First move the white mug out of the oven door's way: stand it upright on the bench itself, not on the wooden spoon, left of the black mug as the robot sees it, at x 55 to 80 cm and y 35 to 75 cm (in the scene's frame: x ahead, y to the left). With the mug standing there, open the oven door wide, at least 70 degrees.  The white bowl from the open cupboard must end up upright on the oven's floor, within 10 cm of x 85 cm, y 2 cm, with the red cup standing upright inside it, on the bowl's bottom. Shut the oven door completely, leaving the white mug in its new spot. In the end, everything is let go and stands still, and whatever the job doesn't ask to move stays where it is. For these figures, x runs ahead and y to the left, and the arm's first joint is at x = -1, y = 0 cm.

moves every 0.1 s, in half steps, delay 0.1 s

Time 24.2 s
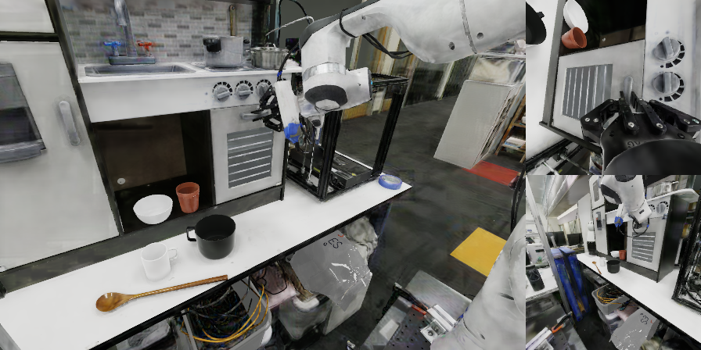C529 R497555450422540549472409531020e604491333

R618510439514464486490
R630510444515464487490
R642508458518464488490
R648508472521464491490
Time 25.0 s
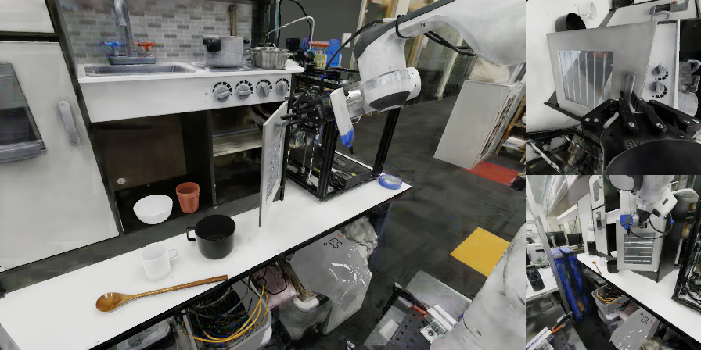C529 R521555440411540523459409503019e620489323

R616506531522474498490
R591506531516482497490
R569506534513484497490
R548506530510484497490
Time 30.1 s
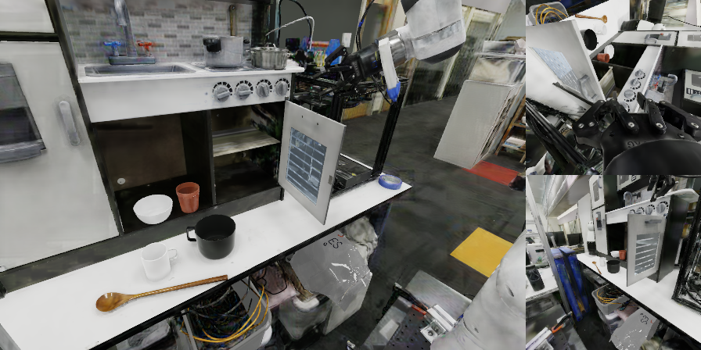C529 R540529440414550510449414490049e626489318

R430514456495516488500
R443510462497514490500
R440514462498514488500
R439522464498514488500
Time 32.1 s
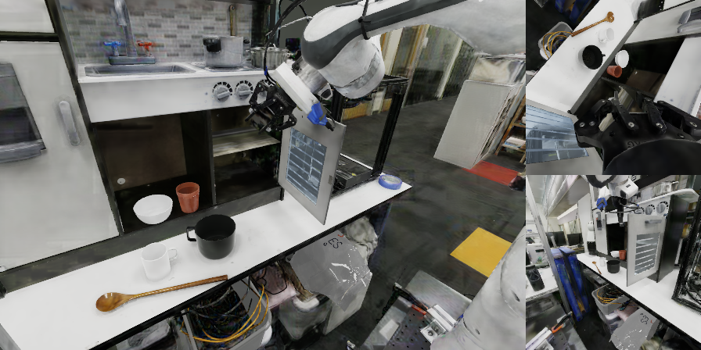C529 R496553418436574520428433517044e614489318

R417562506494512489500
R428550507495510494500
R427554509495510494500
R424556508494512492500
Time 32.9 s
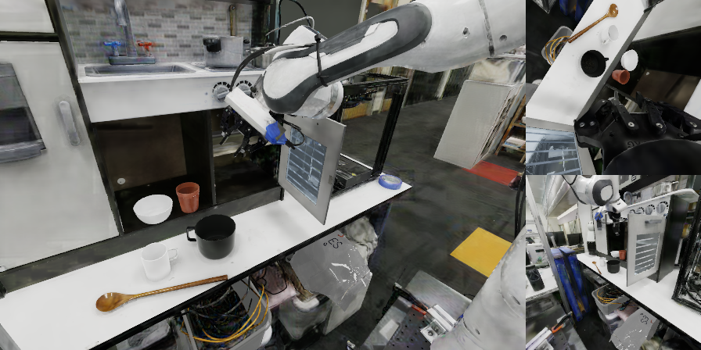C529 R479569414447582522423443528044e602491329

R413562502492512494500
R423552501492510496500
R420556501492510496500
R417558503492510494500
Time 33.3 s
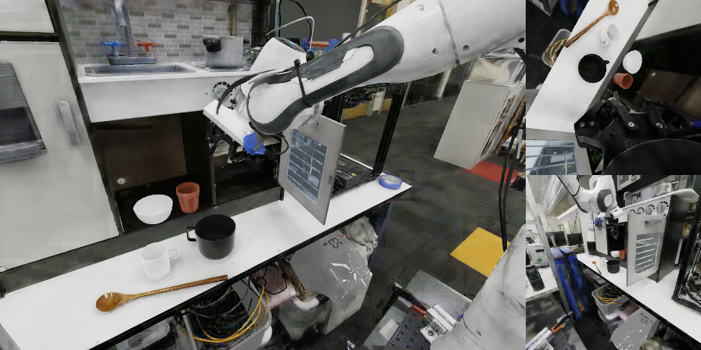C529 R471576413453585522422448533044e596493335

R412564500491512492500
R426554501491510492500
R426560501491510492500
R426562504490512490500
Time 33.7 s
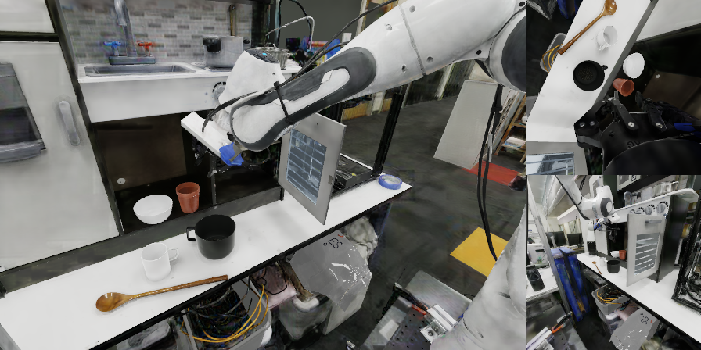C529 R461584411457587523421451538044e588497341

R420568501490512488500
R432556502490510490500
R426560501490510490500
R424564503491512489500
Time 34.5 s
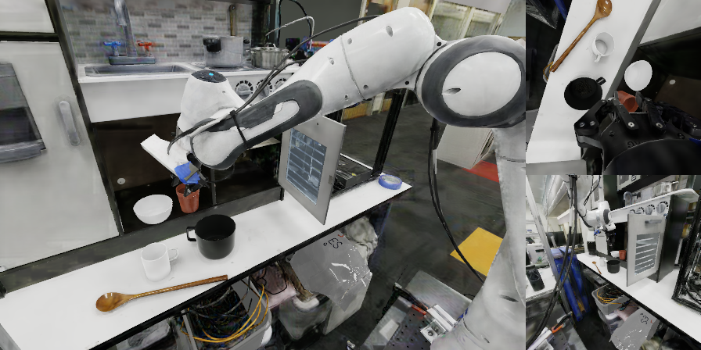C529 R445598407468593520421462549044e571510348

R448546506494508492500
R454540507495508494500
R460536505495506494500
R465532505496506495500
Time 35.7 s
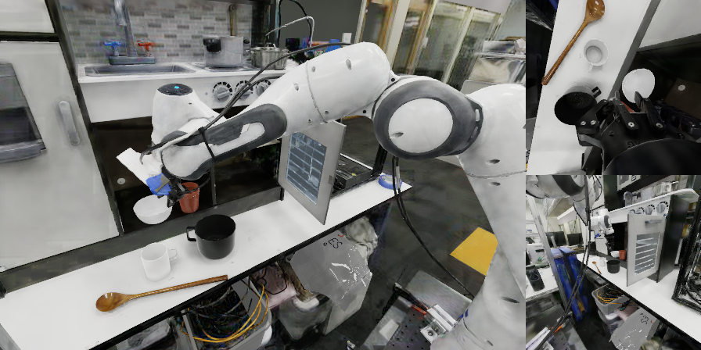C529 R434607406475595519422468554039e559522350

R495516507
R497516505
R495514504
R496512501
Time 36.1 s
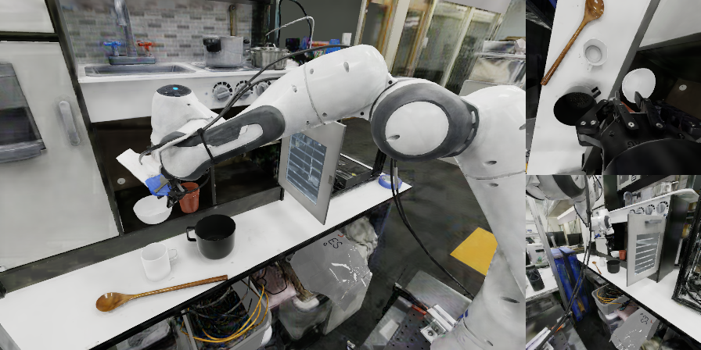C529 R433608406475595519422469555039e559523350

R496506501
hold
hold
R500496497
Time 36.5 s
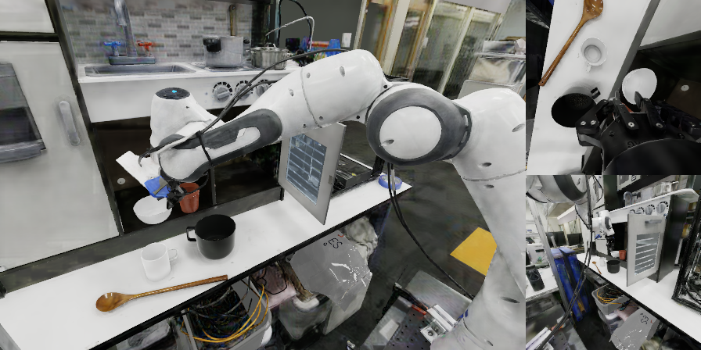C529 R433609407476595519423469555039e558525351

R502498496
R502498496
R503500495
R503500495
R503500495
R503500495
R496528501
R489556506
R483582514
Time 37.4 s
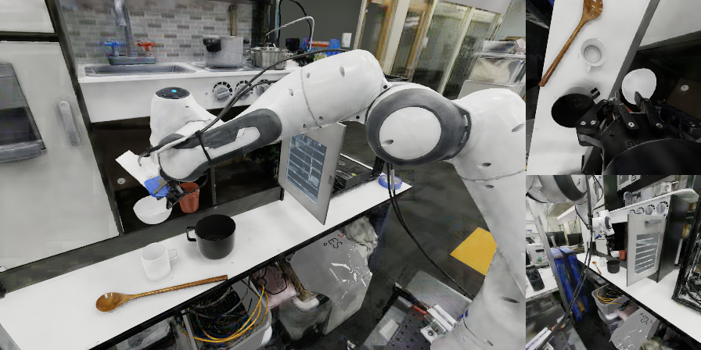C529 R433610407476595518423470556039e557525351

R474598519
R469578523
R469552523
R472526520502500506500
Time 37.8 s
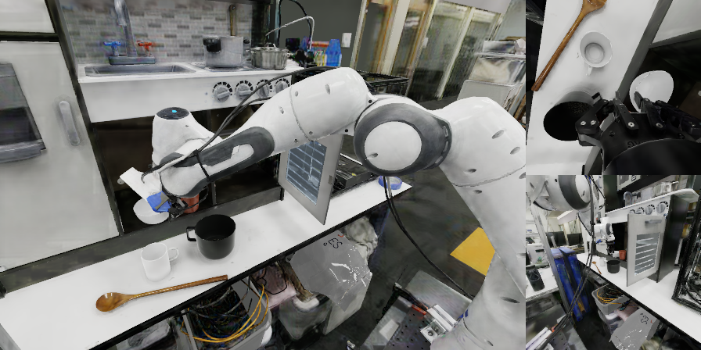C529 R432623407478596516422472556039e555531353

R477508516504498505500
R480500514504498505500
R485500513504498505460
R486502511504498505460
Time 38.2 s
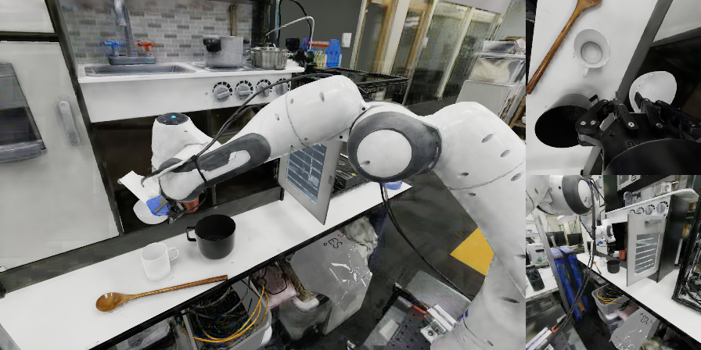C529 R431625408477596516422472556038e553534353

R486502511503498503463
R488504510503498503472
R491504508503498503481
R495504504501498502491
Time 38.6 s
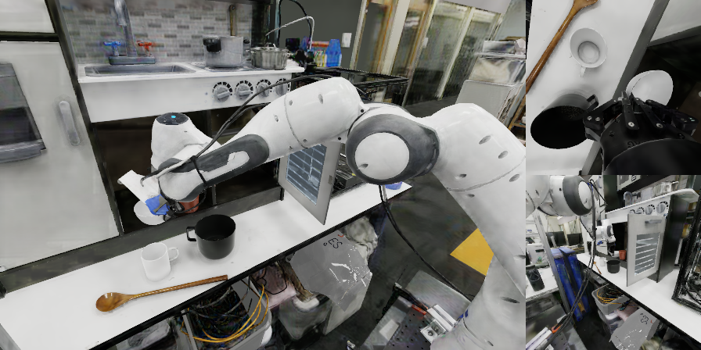C529 R430625409476596517423470556006e553534353

hold
hold
hold
hold
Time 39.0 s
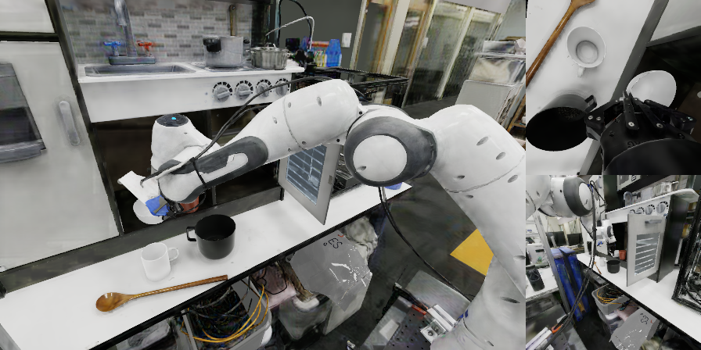C529 R429625410475595518422470555003e553535353

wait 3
R502468499
R502438499
R513400481
R531372462
R535394461
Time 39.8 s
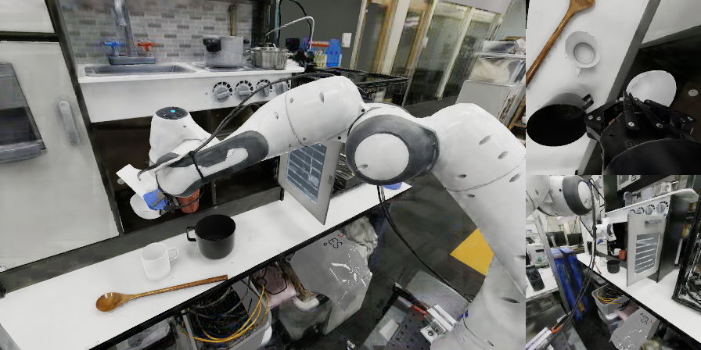C529 R427618410473595518423468555003e553533353

R539430465498500494496
R538470477499502493496
R534498485499502493496
R531506490498502494496
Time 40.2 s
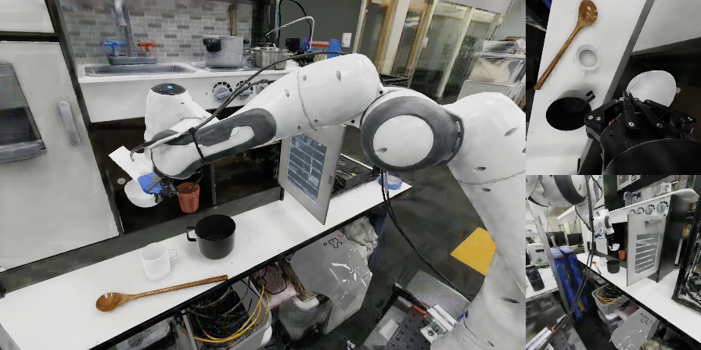C529 R428607406473595518423467555003e556527350

R526502491
R521494493
R516488494
R510490497
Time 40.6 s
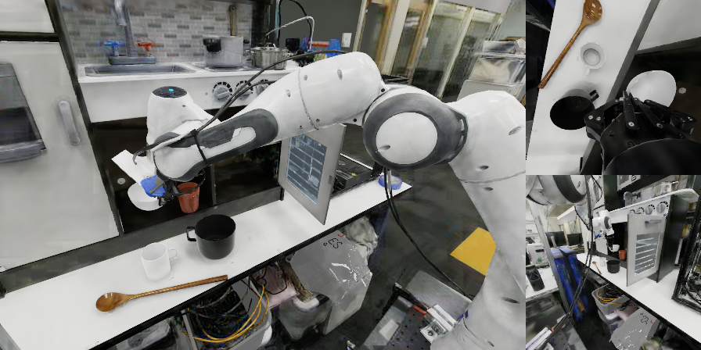C529 R431608406475595517422469555003e557526350

R507494499
hold
R498504501
R497506503
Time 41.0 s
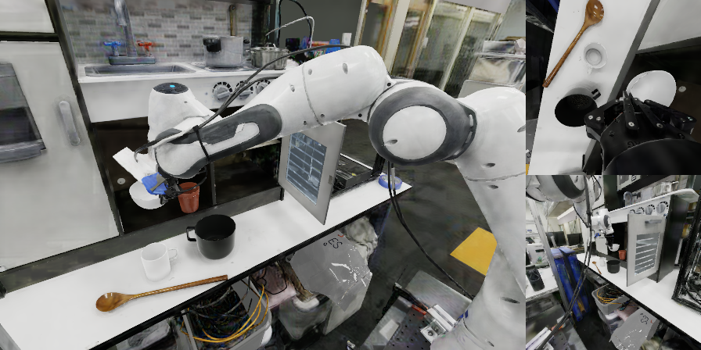C529 R432607405475595518422470555003e558524349

R496504501
R494502502
R494502502
R493502501
R493502501
R493502501
R519504485501502502496
R543504467501506502496
R549504462503506503496
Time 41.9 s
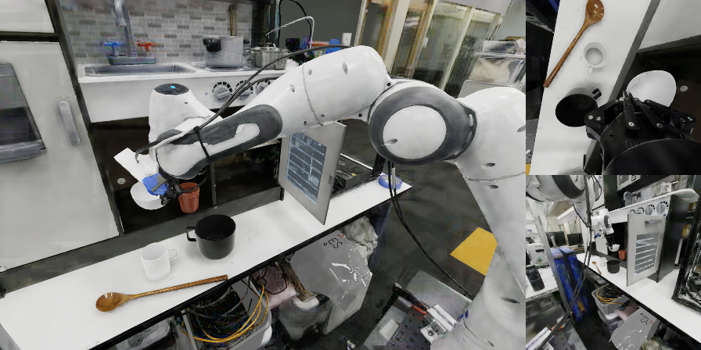C529 R433608405476595517423470556003e558523349

R570498453504506502496
R585492446505508503496
R599492441507510502496
R585490456508506501496
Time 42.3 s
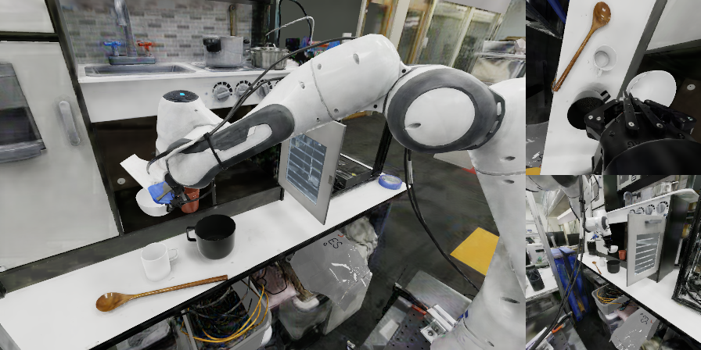C529 R439610399475595517426470560003e563517346

R594490466508506501496
R602490476507508502496
R613492482508510504496
R591492487508508504496
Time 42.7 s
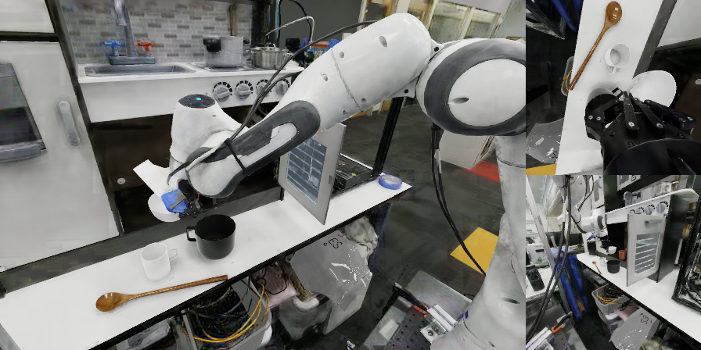C529 R450610394476595519428469562003e570508342

R591490500508506504496
R592488515508506504496
R600490527508508504496
R579488523508506504496
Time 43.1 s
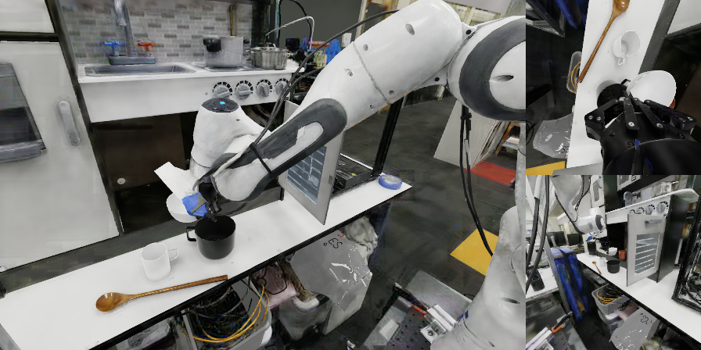C529 R462611394476595521431468565003e577503339

R577488530507506505496
R576488536507506505496
R585488547507508505496
R567488538507506505496
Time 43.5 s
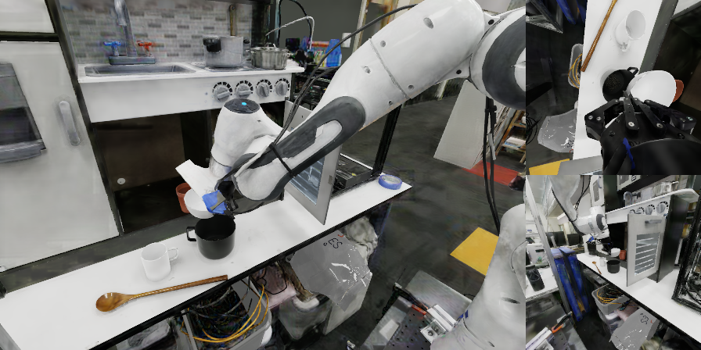C529 R472611399477594523434467568003e582499338

R570488541507504505496
R571488542507504505496
R582488549507504505496
R565486537505502503496
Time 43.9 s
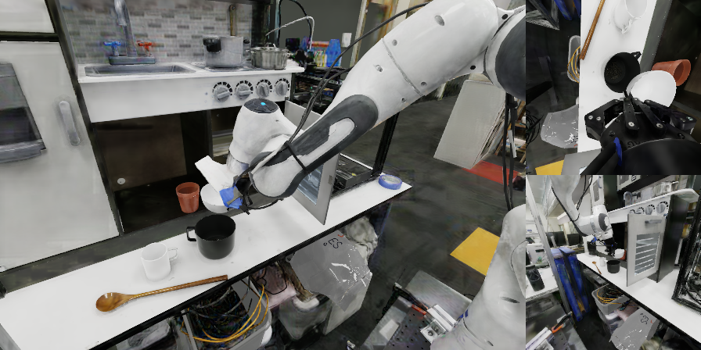C529 R482611406477594526438466571003e587497338

R561488546505502503496
R558490551507502505496
R561494564507504505496
R548494551507502505496
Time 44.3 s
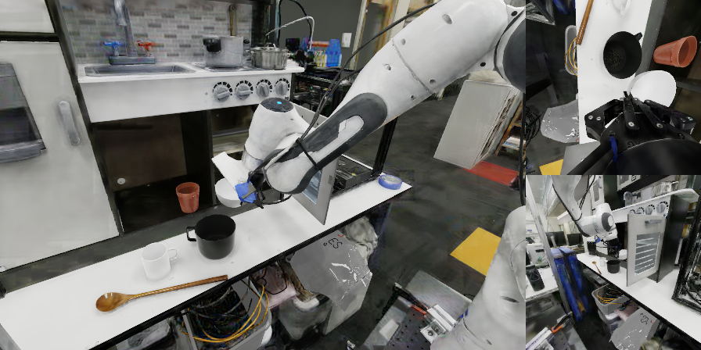C529 R491612414478593528441464573003e590496338

R534498560505500503496
R521502566504496505496
R513508582503496503496
R505508569504496502496
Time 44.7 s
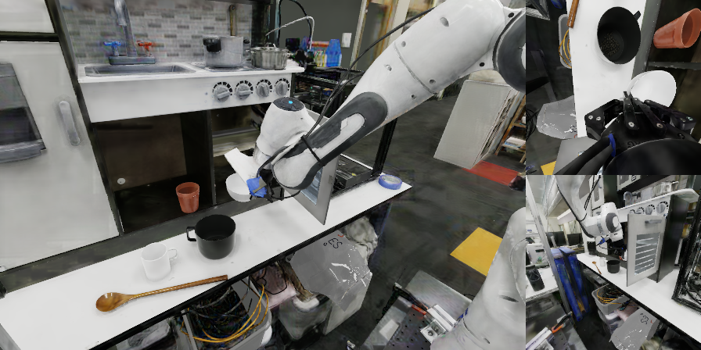C529 R498612422478593529444463574003e591496340

R485514580504496502496
R468520584504494502496
R457524595503494503496
R462520580504496502496
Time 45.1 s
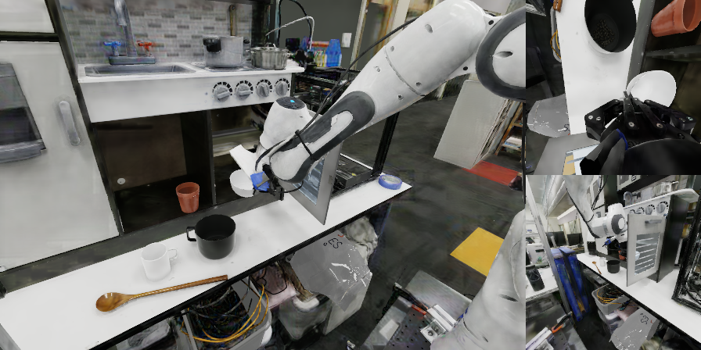C529 R499614431478593529444463574003e588498344

R458524584504496502496
R452524583504496502496
R449522586503494503496
R458518571
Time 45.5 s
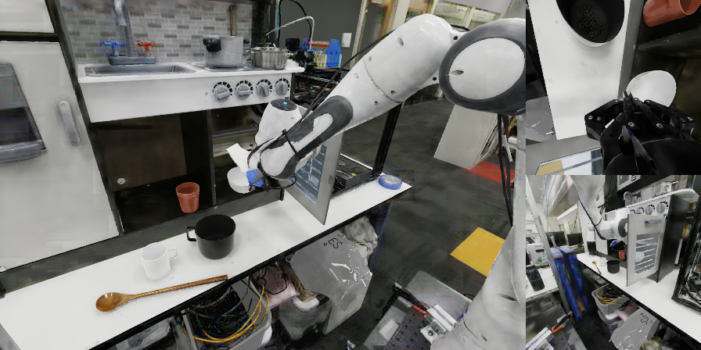C529 R495617442477593530444462574003e583503350

R463520565
R465520555
R467518548
R469516544
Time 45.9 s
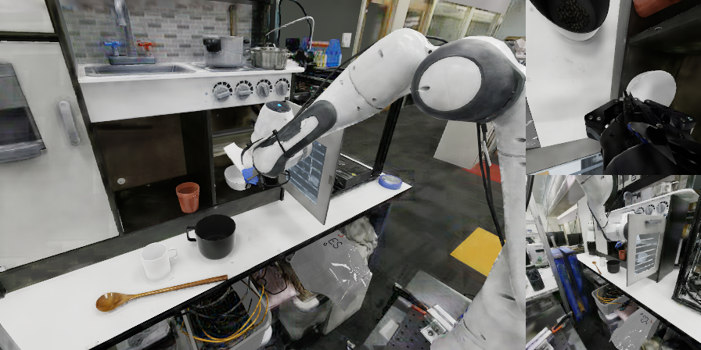C529 R491620450476592531444461573003e579509356

R474514537
R476514530
R479514525
R480514519
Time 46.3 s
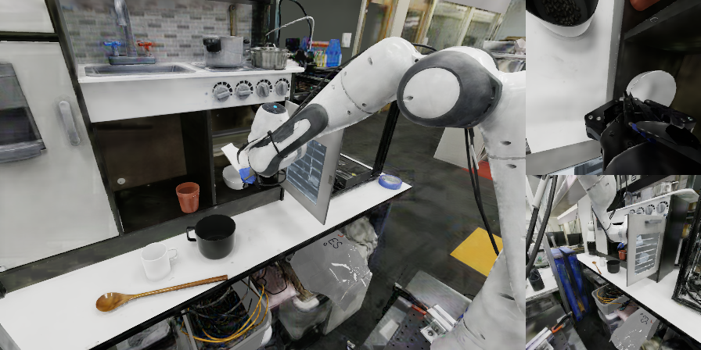C529 R489622455476592531444461573003e576512359

R481514518
R481514518
R484510516
R487506513
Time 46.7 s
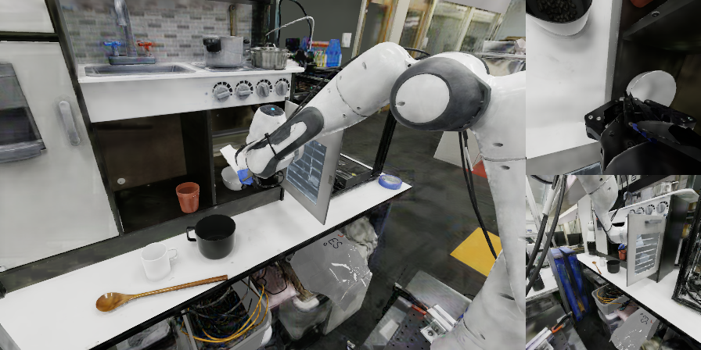C529 R488624456476592531444461573003e575514360

R489502509
R491500508
R492500506
R495500504
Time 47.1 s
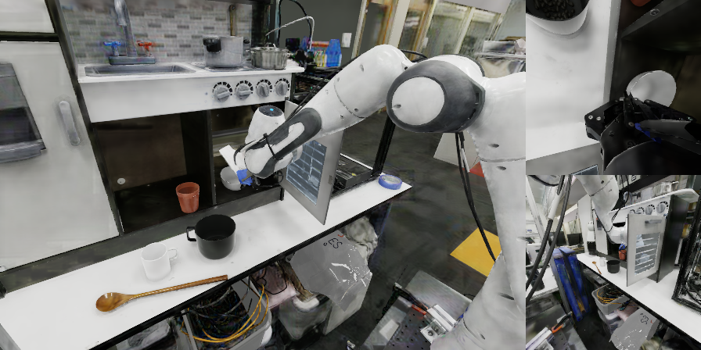C529 R487625457476592530443461573003e574515361

hold
hold
hold
hold
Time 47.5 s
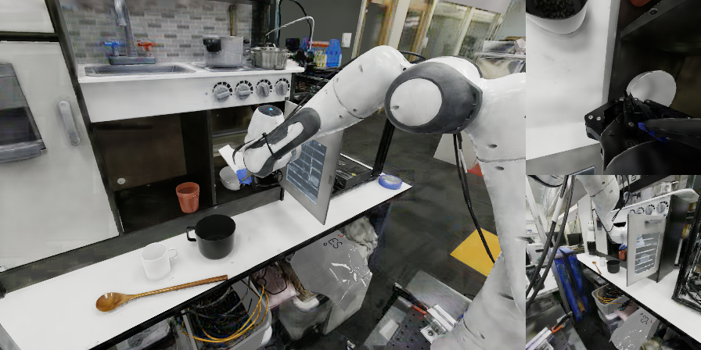C529 R486625458475592530442461572003e574516362

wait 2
R502500499500502500540
R502500499500500500540
R502500499500500500540
R502500499499500498540
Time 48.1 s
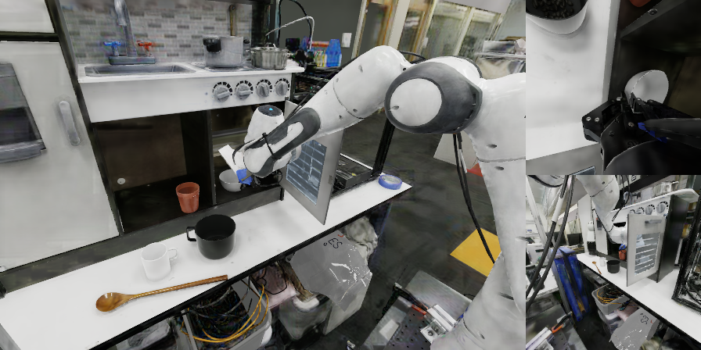C529 R486625458475592530442461572018e574516362

R502500499499500498533
R502500499500500500524
R500500500500500500516
R500500500500500500507
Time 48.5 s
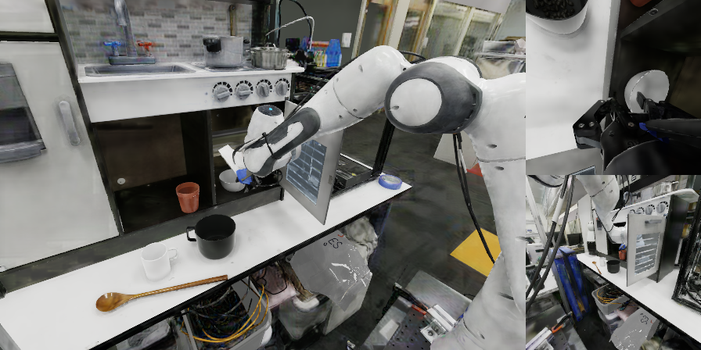C529 R486625458476592530442462572052e574516362

hold
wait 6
R509474485509500505500
R516448472517498512500
R523440452523482512500
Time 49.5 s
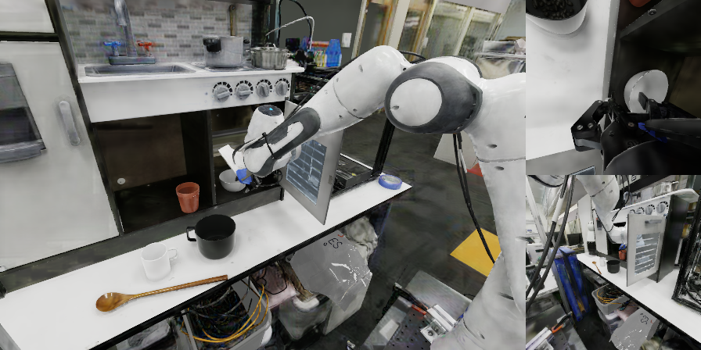C529 R486624458474592531443460572055e575515361

R533442434525468508500
R534448422525456505500
R531452418524452504500
R520452421524450504500
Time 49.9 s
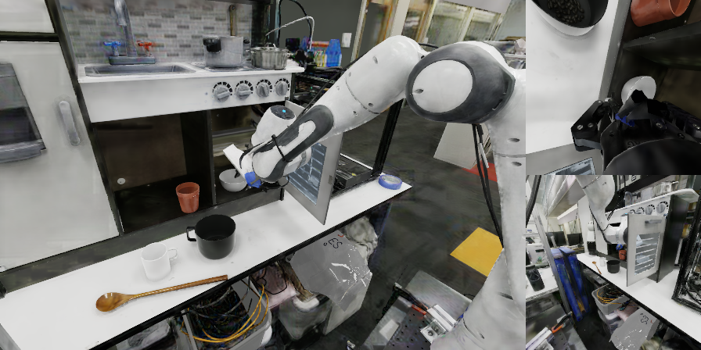C529 R486618452465586536435450557055e580509358

R512454423525450502500
R500456425527448504532
R491460427527448504532
R485464432525450502530
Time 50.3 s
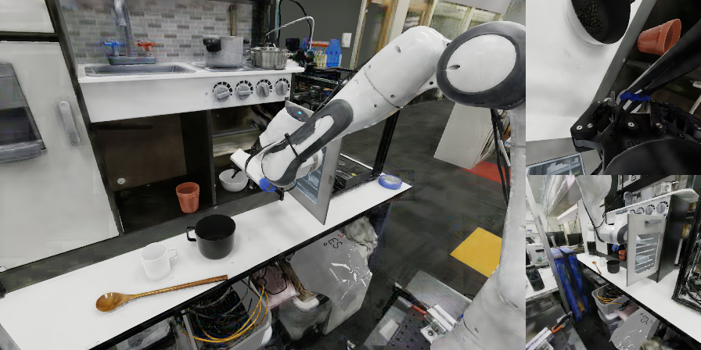C529 R485612442454581535425443533062e588504357

R483466439525450502521
R474470444527450504512
R470474447527450504500
R466484456531454500500
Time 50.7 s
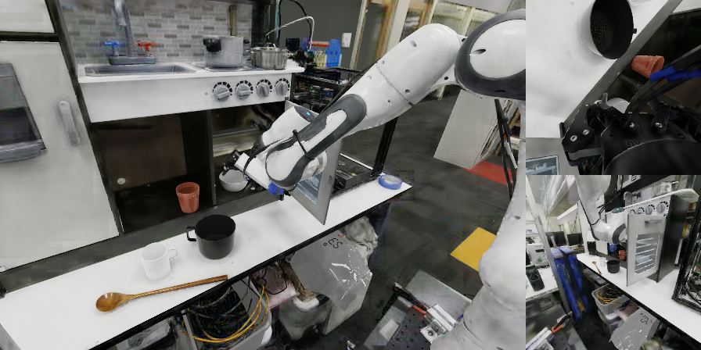C529 R480607433444577530420440506087e594503359

R461492462534458498500
R459498466540462495500
R456500466543464493500
R456502469546468490500
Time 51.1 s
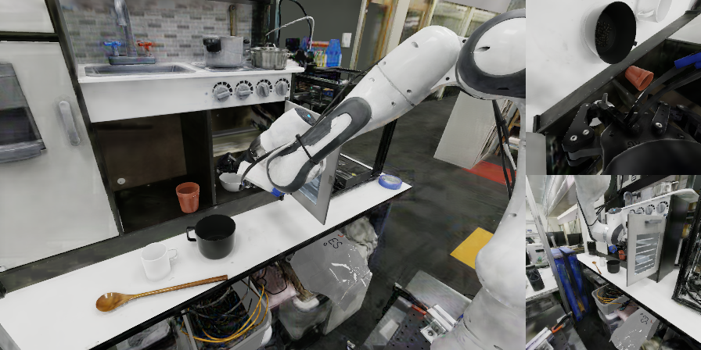C529 R475605428439574530421443479087e594503359

R457498473548468489500
R455490477551468489500
R456484482551468489500
R459484485551470489500
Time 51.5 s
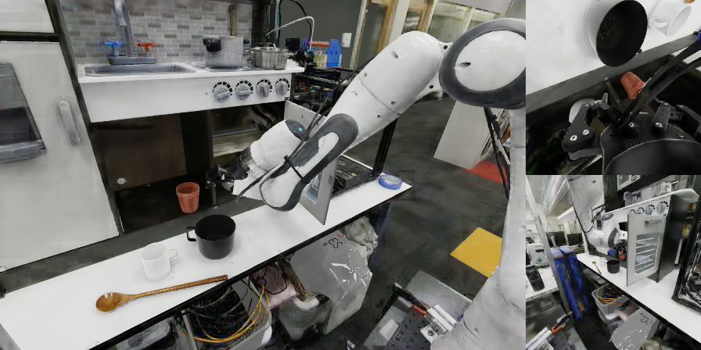C529 R468607424438570536423455455087e584505354

R457486486551470489500
R454492486551470489500
R450496487549470491500
R449502488549470491500
